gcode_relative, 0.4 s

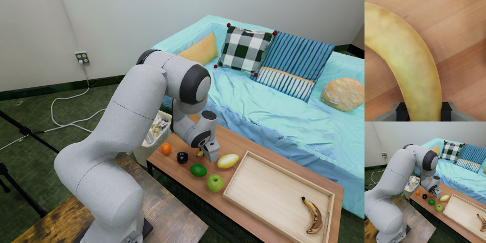R 511 13 28, 1 0 -100, -40 -92 -1, 28. Camera -42 -296 901, 53 45 -72, 66 -75 2

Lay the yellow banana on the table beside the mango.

G91 G1 X-4.8 Y0.3 Z-4.8 A0.1 B0.1 C0.2 S24.4
